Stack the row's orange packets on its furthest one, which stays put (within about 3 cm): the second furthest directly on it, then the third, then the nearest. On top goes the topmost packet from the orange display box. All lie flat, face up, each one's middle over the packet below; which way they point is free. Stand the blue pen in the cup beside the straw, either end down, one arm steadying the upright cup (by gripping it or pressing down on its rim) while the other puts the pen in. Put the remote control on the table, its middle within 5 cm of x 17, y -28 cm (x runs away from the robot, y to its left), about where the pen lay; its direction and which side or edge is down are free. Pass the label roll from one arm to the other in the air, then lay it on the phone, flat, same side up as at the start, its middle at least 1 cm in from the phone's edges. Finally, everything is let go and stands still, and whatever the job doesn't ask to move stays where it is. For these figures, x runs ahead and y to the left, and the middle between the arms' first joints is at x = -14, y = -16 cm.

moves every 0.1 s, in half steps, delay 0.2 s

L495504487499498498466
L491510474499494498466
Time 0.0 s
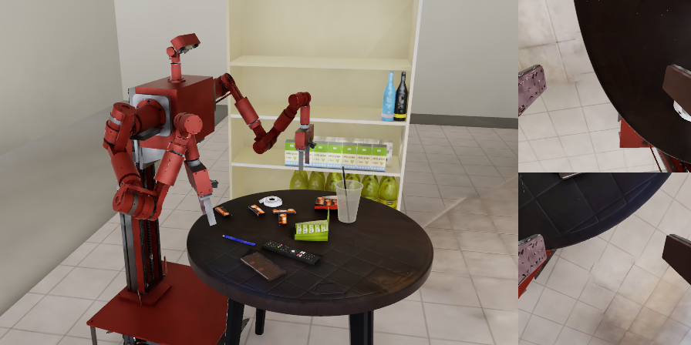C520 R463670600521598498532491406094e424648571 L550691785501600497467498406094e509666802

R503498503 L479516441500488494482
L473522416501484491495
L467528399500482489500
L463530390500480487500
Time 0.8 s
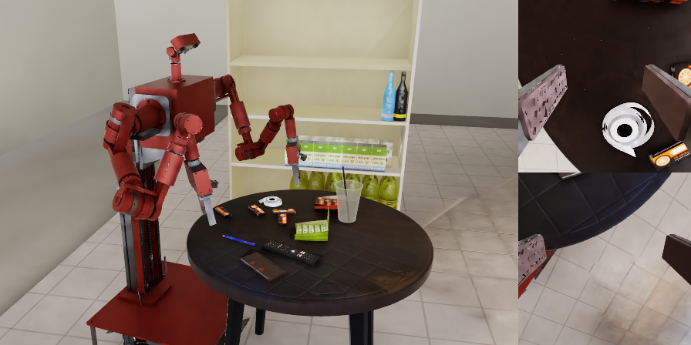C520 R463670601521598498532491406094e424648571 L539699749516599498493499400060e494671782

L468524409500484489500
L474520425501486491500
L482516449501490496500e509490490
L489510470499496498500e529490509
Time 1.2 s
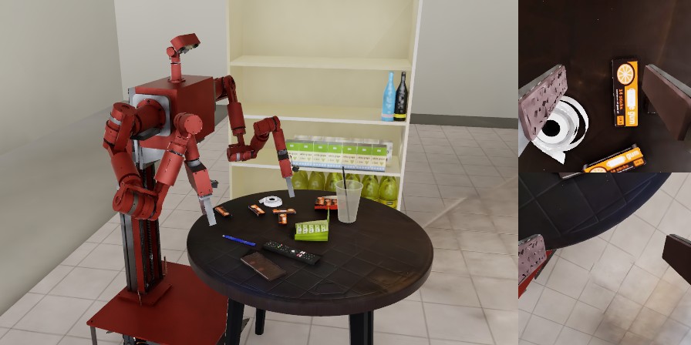C520 R463670601521598498532491406094e424648571 L532704729524597502507500400060e489671774

L496506489
L497504499
hold
L500504500
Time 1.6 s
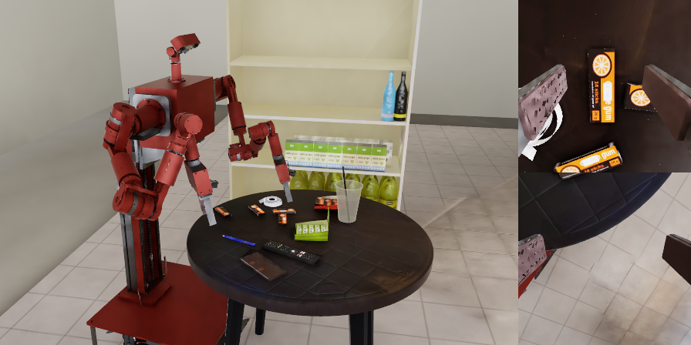C520 R463670601521598498532491406094e424648571 L531705725525597502509499400060e490670773

hold
L498504501
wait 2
L501520502500500500486
L503540503500500500486
L502554506502498499494
L502562506e514514540
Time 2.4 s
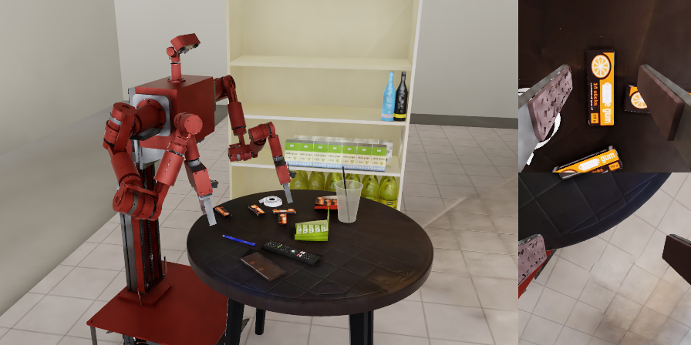C520 R463670601521598498532491406094e424648571 L531709725525597501509499400048e490671776

L501550504e521508537
L502534506
L500516500
hold
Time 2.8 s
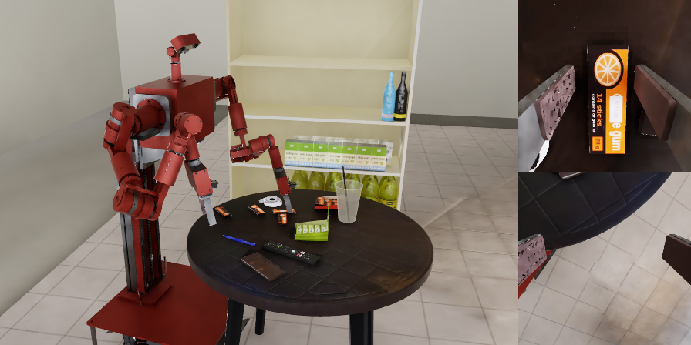C520 R463670601521598498532491406094e424648571 L532719726526597502510500400047e491673781

hold
hold
L498500501500500500460
L500500500500500500460
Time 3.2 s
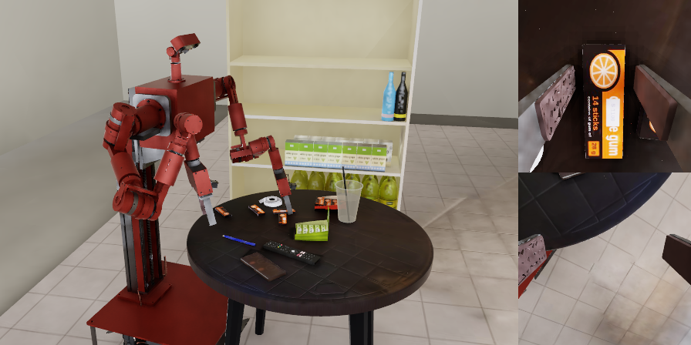C520 R463670601521598498532491406094e424648571 L532720726526597502510500400047e491673781

L500500500500500500469
L500500500500500500470
L500500500500500500470
L500494500500510500490
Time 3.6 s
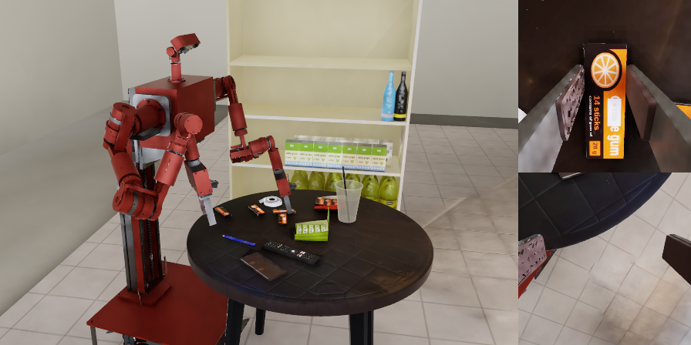C520 R463670601521598498532491406094e424648571 L531720726526597502510500400031e491673781

L500488500500520500490
L499476498500538500490
L499464496500556500490
L496470482500566500490
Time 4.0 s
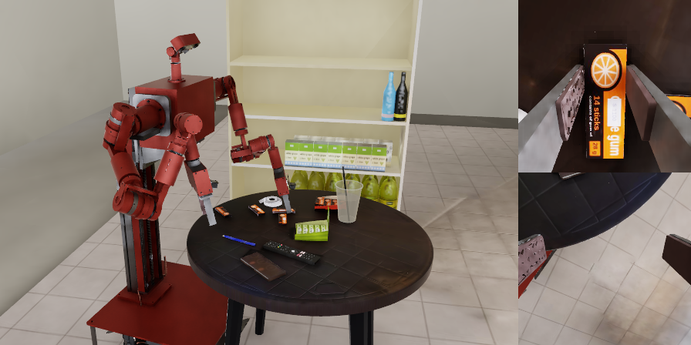C520 R463670601521598498532491406094e424648571 L531717725525597498493499400031e494673784

L494478470500572500490
L489490462500572500490
L486500454500572500490
L485502450500572500490
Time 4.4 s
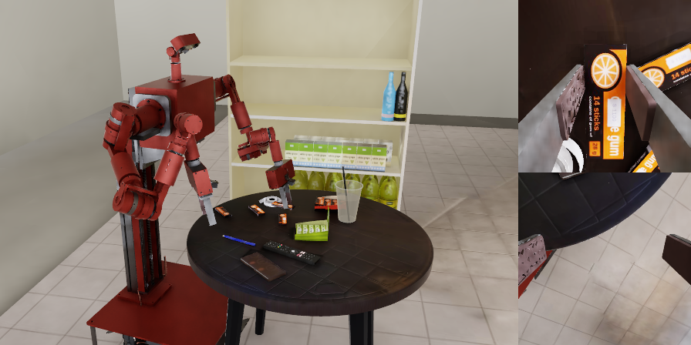C520 R463670601521598498532491406094e424648571 L529713720521597485443500418031e501670788

L484502448498572501490e511486488
L484502448498572501490e505486479
L482502449500572500490
L485500458500560500490
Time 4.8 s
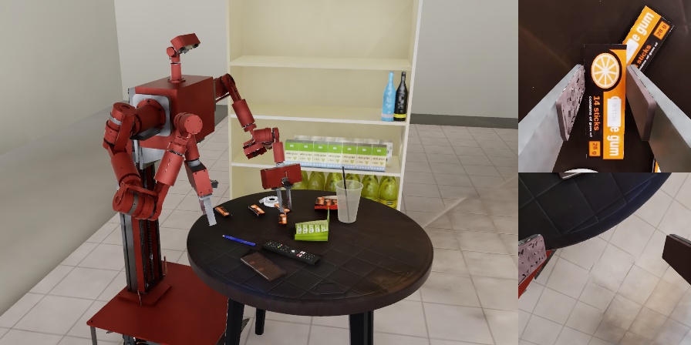C520 R463670601521598498532491406094e424648571 L526714709510597476408500461031e506665788

L489498463500550500490
L493500475500534500490e496490476
L497500486500518500490e487502481
L495498493500508500490
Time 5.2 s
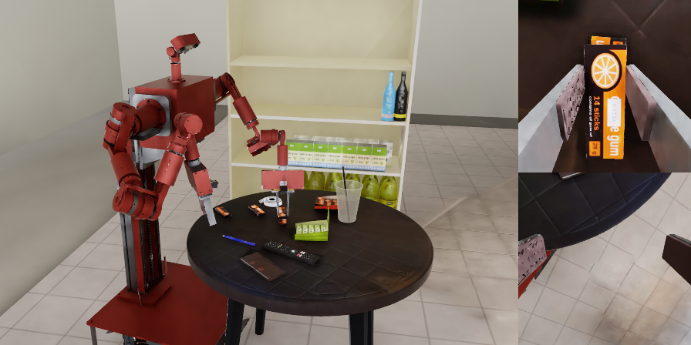C520 R463670601521598498532491406094e424648571 L523713701501597474400501500031e509661784

hold
hold
hold
L501510497
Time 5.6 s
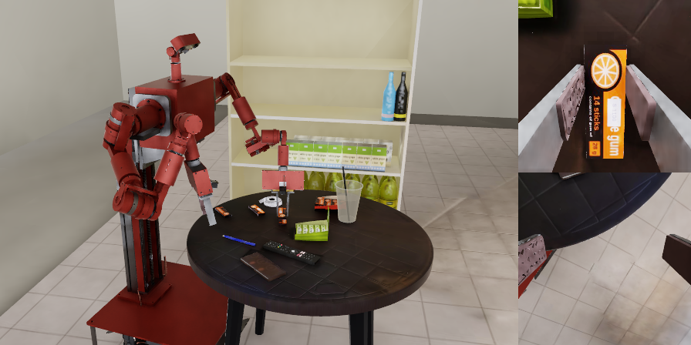C520 R463670601521598498532491406094e424648571 L523714701500597474400500503031e508661782

L501522497
L500522500
L500518500
L500508500
hold
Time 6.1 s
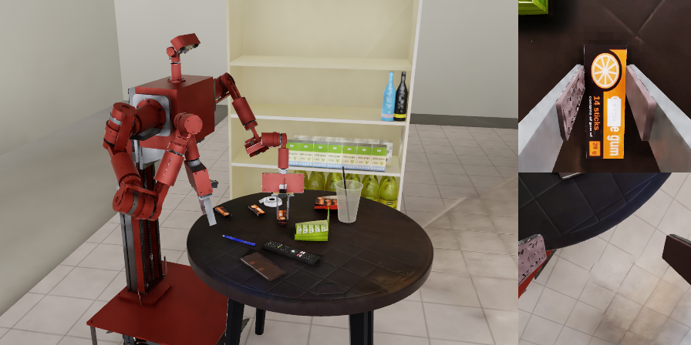C520 R463670601521598498532491406094e424648571 L523717700499597474400500503031e507661782

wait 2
L500500500500500500516
L500500500501500502516
L500484500500500500511
L500466500
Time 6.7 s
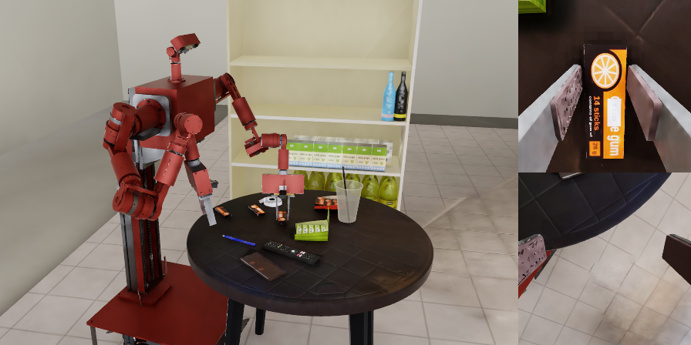C520 R463670601521598498532491406094e424648571 L523718700499597475400500503047e507662782

L471468533500482500500
L442478563499466503500
L425494582501458502500e427578540
L416504593502454499500e401584537
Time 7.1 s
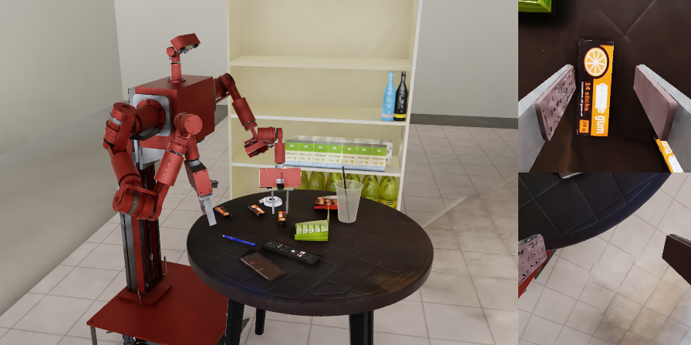C520 R463670601521598498532491406094e424648571 L517711706502596473401499490047e503666785

L421508583500458500500
L433506568498464501500
L457506547501476502500
L474504528501488502500e361532453
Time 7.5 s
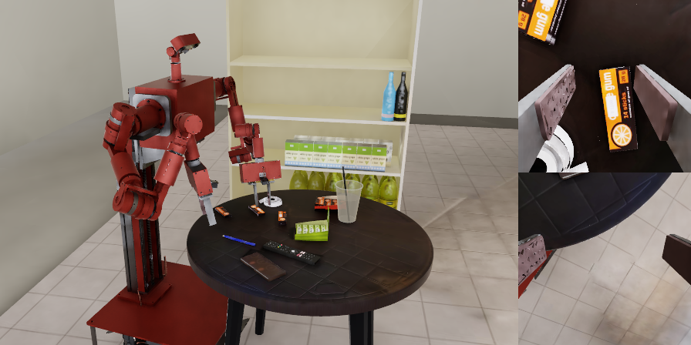C520 R463670601521598498532491406094e424648571 L501712724511596475409500459047e484680790

L489500512e378522449
L488502508499492503500
L494502502e523500511
Le568500531
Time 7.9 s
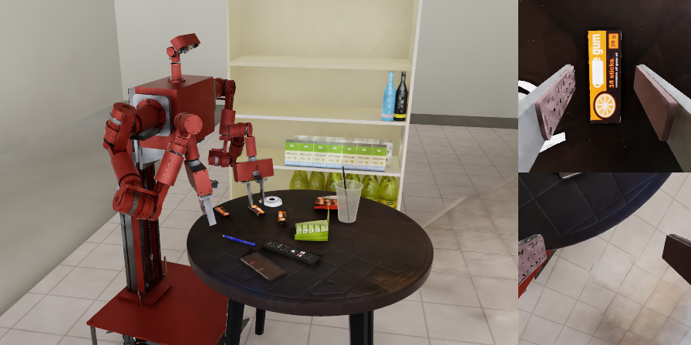C520 R463670601521598498532491406094e424648571 L499712728513597478411501454047e464684786

Le583502537
Le583502537
Le578502536
Le580502535
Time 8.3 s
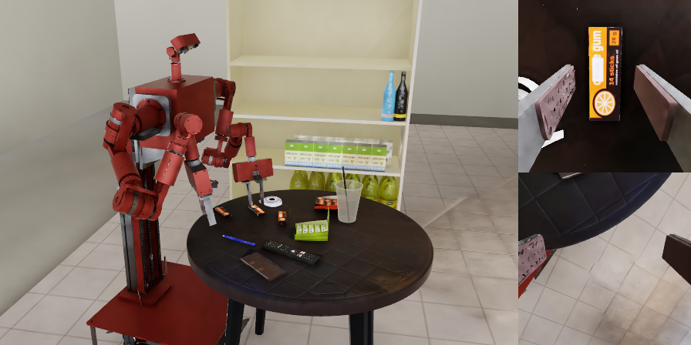C520 R463670601521598498532491406094e424648571 L497712728512597477412499453047e459684783

L503508501
L502518499
L500526500
L500532500e515510531
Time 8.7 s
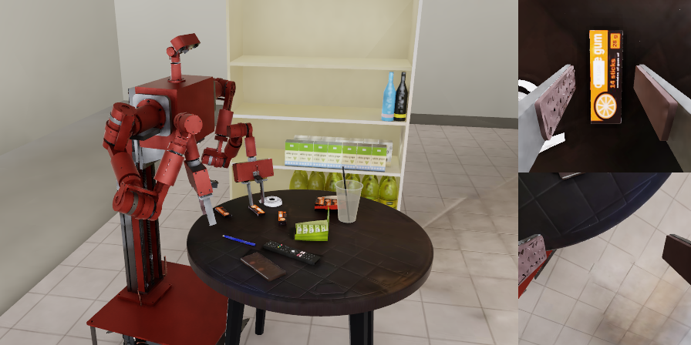C520 R463670601521598498532491406094e424648571 L498714727512596476412500453047e459685785

L500526500e523508530
L499518503
L501510502
hold
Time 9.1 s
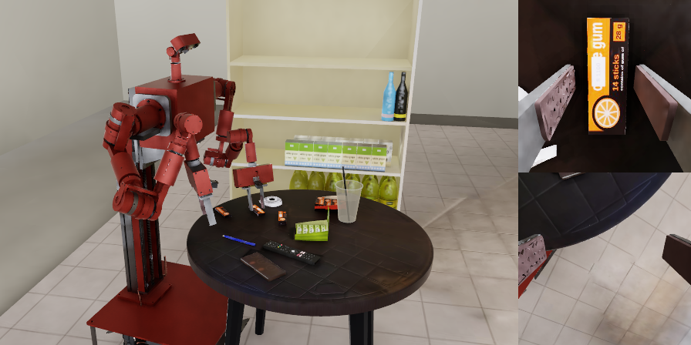C520 R463670601521598498532491406094e424648571 L498719728512596476412500453047e461686789

hold
hold
L500500500500500500460
L500500500500500500460
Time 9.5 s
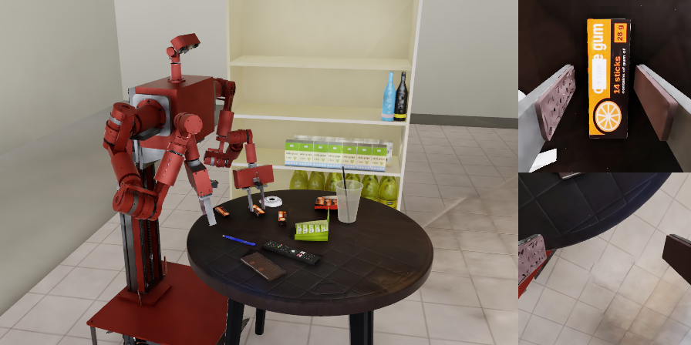C520 R463670601521598498532491406094e424648571 L498719727512596476412500453047e461686790

L500500500500500500469
L500500500500500500470
L500500500500500500470
L500484500500506500490
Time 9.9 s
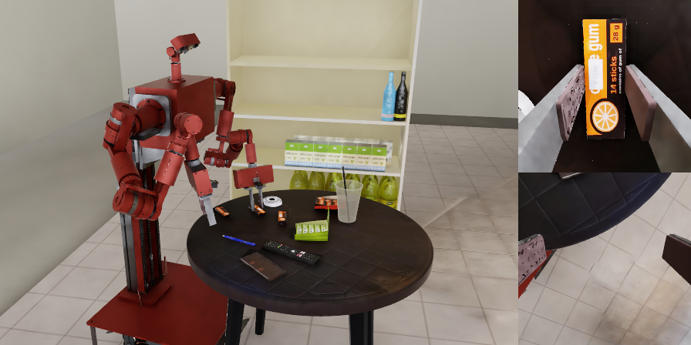C520 R463670601521598498532491406094e424648571 L498719727512596476412500453031e461686790

L500466500500512500490
L522454479500524500490
L545446459500538500490e601466462
L571470437500542500490e624454473
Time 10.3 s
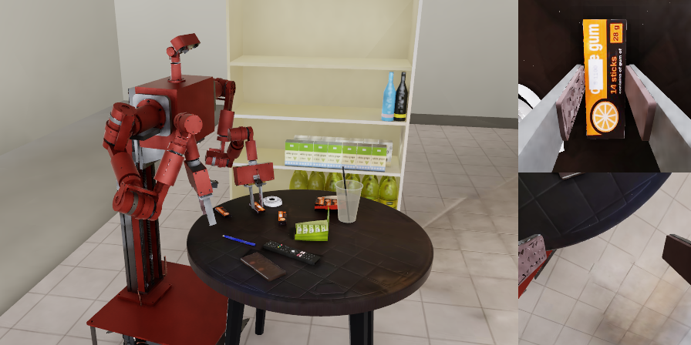C520 R463670601521598498532491406094e424648571 L499714726509597476407499463031e468683787

L592492419500542500490
L584498426500534500490
L573498436499528498490e596440490
L549500457499520498490e580452504
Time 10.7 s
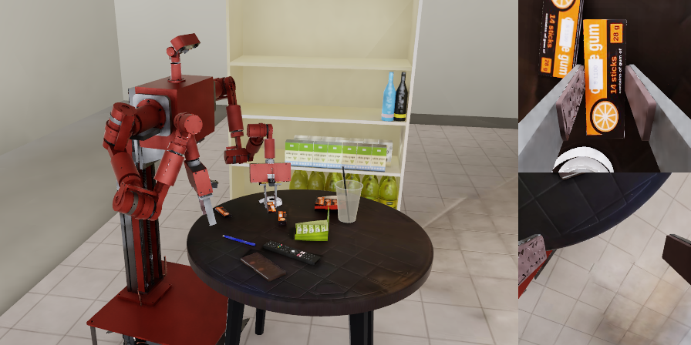C520 R463670601521598498532491406094e424648571 L516711712501597475400499492031e488674781

L528500477500512500490
L514498491
Le510494505
Le508496506
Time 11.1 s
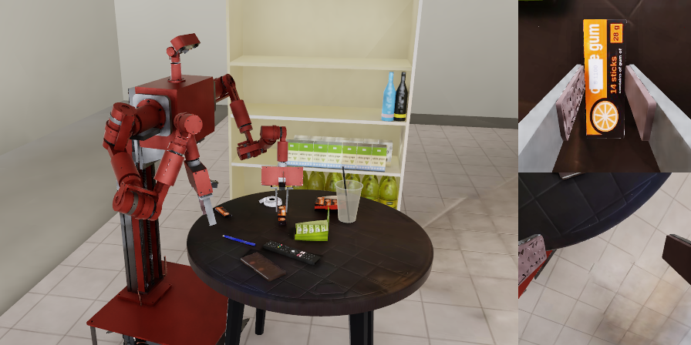C520 R463670601521598498532491406094e424648571 L523711705499597475400500503031e500667780

hold
hold
hold
L501510497
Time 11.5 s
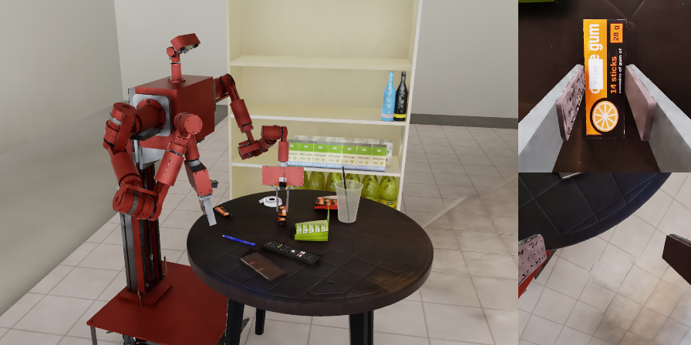C520 R463670601521598498532491406094e424648571 L523711705499597475400500503031e500666780

L501520497
L500520500
L500518500e519496519
L500510500e520492516
hold
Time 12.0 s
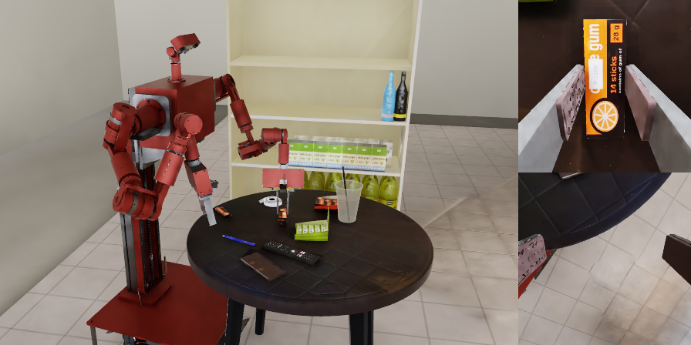C520 R463670601521598498532491406094e424648571 L523714704499597474400499503031e501666781

hold
hold
R500500500500500500460 L500500500500500500517
R500498500500500500460 L500500500500500500517
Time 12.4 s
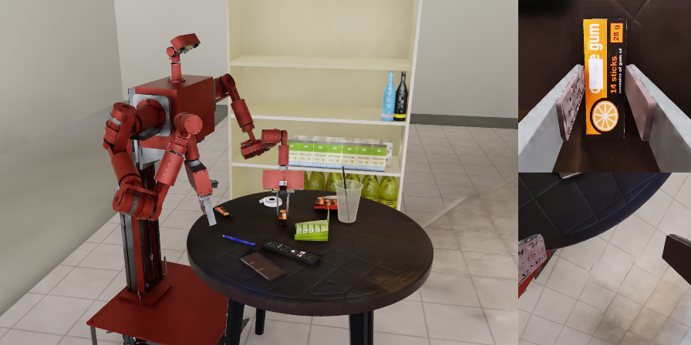C520 R463670601521598498532491406094e424648571 L523714704499597474400500503031e503666782

R499504515502494499468 L500486500500500500511
R499512532502486499487e500502500 L500472500
R501522570506472500494e511512513 L514462527502502499500e532480518
R501530599509460501500 L527460554504504501500e543478538
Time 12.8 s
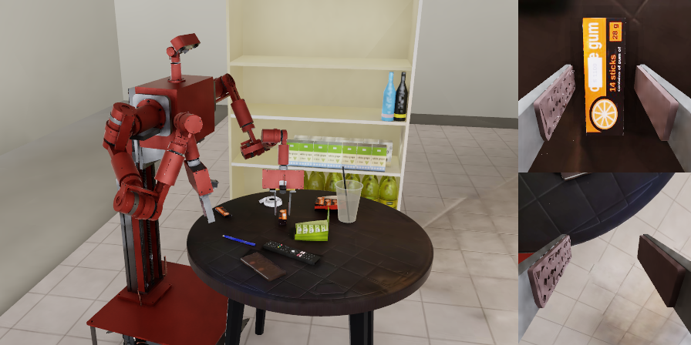C520 R463671604522598500536492407050e425649573 L523713705499597475400500503047e505665784

R501536616510452499500 L545472580506508500500
R499540623512450498500 L553488596506510498500
R499540625511450500500 L568492591506508498500
R499540625511450500500 L582492582508508499500
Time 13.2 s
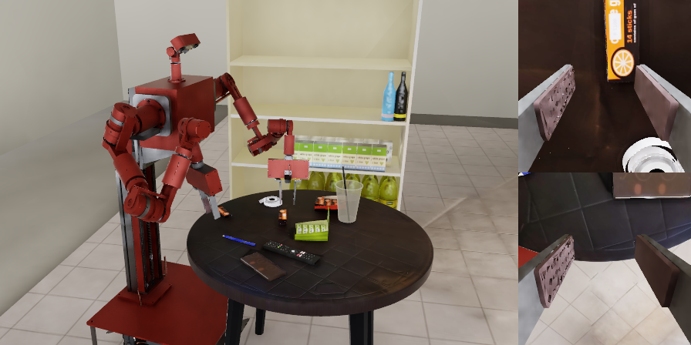C520 R464678627521597514565497424048e430655580 L531706720498598478400500509047e512660791

R500538627513450500500 L594490562508508499500
R498538626511450500500 L606490548506506500500
R498540626510450499500e521540577 L592490531504506499500
R499540623512450498500e515538579 L574492523504506499500
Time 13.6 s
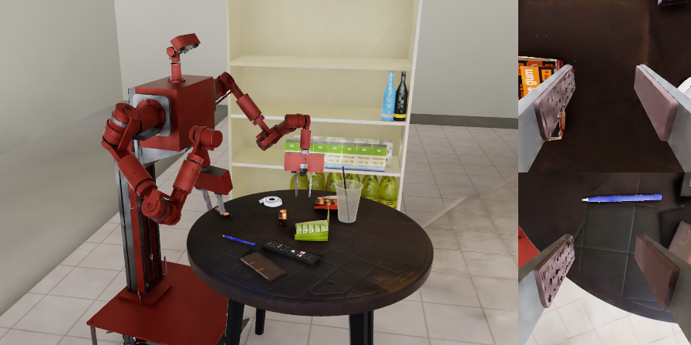C520 R464687655512595528589502455048e435662592 L551705735497599484401499516047e520654799

R498538628513450500500 L550494514
R498538626511450500500 L530494506502502499500
R497538624511450500500 L513498502
R497538624510450499500
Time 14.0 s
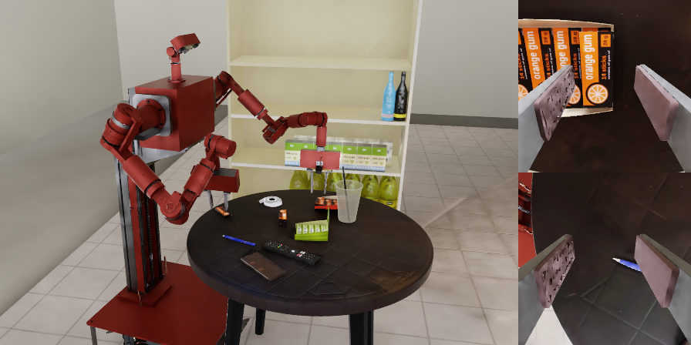C520 R464695682500592539600503492048e440668608 L563704739497599487402500518047e524646799

R499540623510452499500
R498538626511450500500
R498532609509456501500
R499528594508464499500e513494585
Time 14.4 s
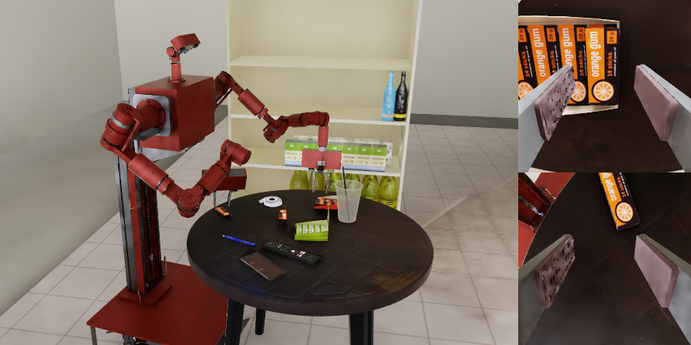C520 R463705709484589543595502530048e445668624 L564704739497599487402500518047e525645799

R499518564506476500500e502500565
R497510539503486501500
R498504518500494500500
R499500504
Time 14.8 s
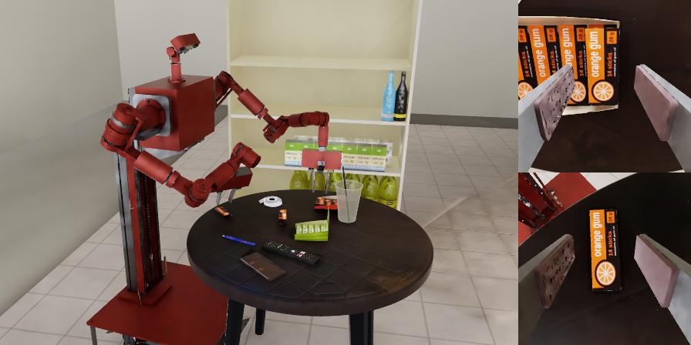C520 R463709723475587543587501549048e448666637 L563704739497599487402500518047e525645799

hold
hold
R498512501
R498526501
R500536500500498500500
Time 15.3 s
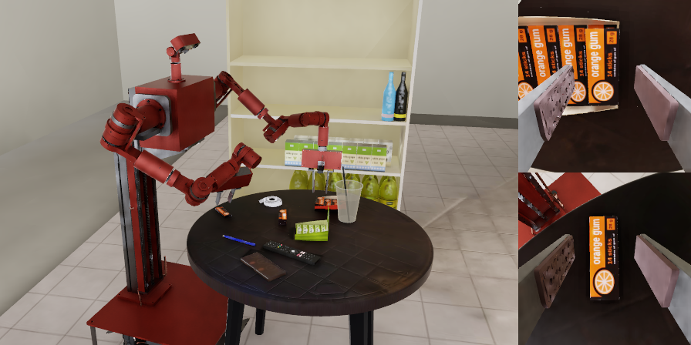C520 R463710724475587543587500549048e447667639 L563704739497599487402500518047e525645799

R498542501
R498534501e477518508
R500524500e480516509
R498512501
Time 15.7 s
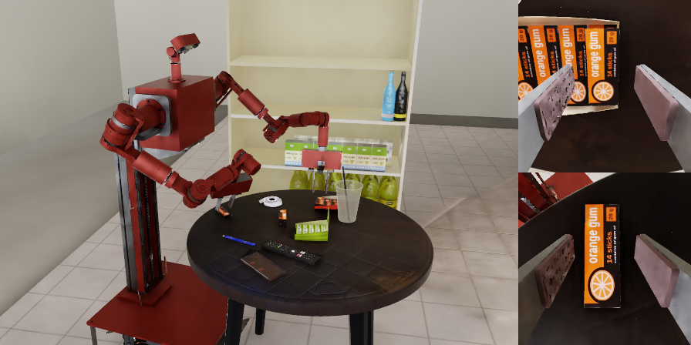C520 R463718724475587543587500550048e445669639 L563704739497599487402500518047e525645799

hold
hold
hold
R500500500500500500460
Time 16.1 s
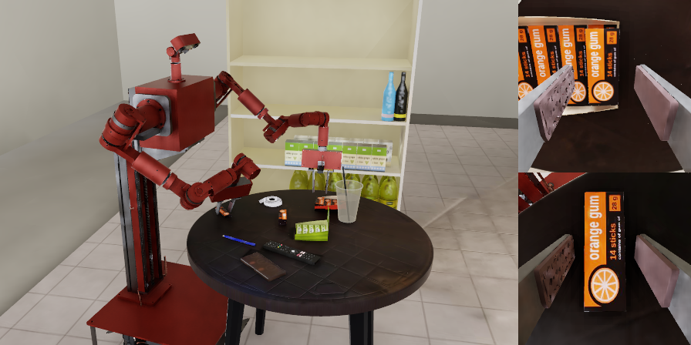C520 R463719723475587542587501550048e443670639 L563704739497599487402500518047e525645799

R500500500500500500460
R500500500500500500469
R500500500500500500470
R500500500500500500470
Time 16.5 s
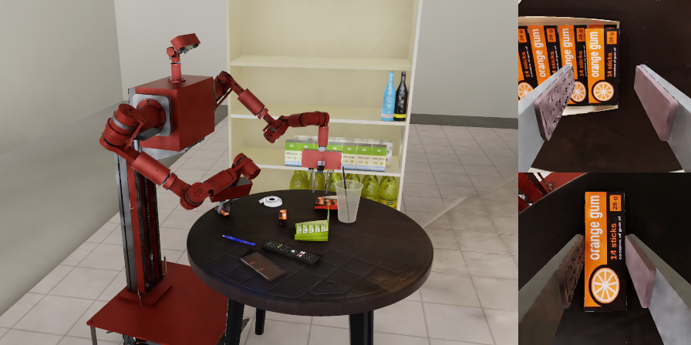C520 R463719723475587542587501550031e443670639 L563704739497599487402500518047e525645799

R500500500500500500470
R500482500
R500464500
R527446493502506499490
R554434485502514499490
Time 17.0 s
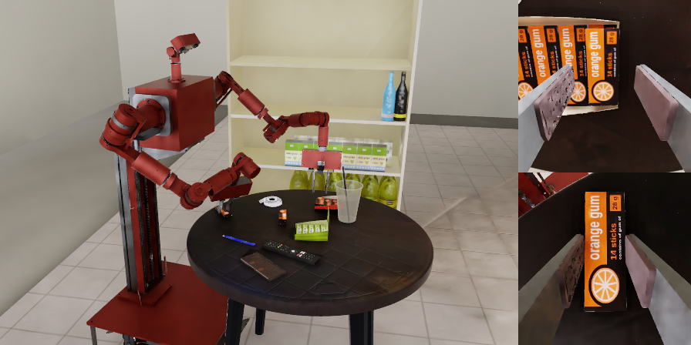C520 R463716723475587542587501550031e445669639 L563704739497599487402500518047e525645799

R591462475500524500490
R619492465500530500490
R627504462500532500490
R627502464500534500490
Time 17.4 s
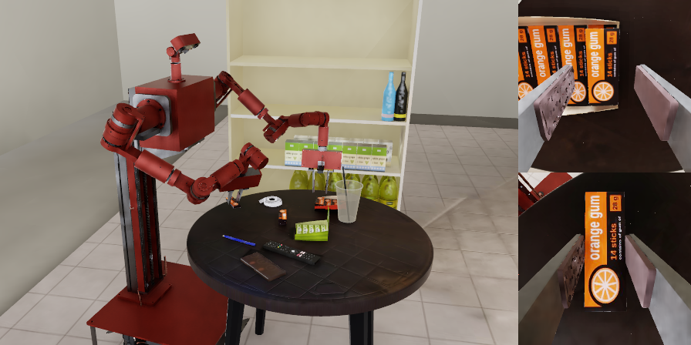C520 R480708719482586547594501535031e451663638 L563704739497599487402500518047e525645799

R627502462498534501490
R627500462499532498490
R610502468500528500490
R594500471500524500490
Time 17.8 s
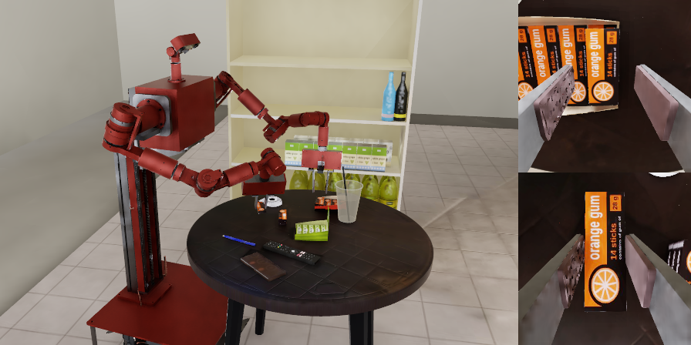C520 R508709710495587549599500510031e457655636 L563704739497599487402500518047e525645799

R564498484499516498490
R539498491500510500490
R518500496
hold
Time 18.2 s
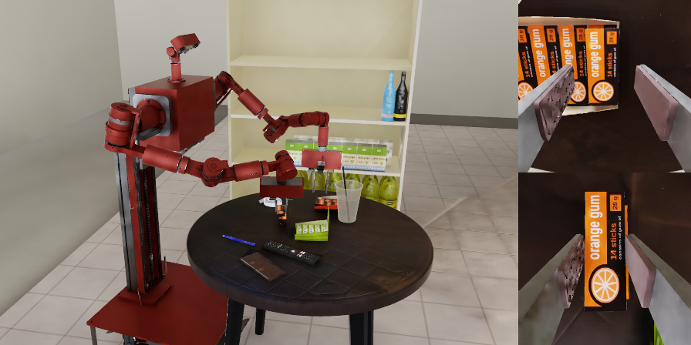C520 R523709706501587550600501497031e462648638 L563704739497599487402500518047e525645799

hold
hold
R500510500
R498520501
R498520501
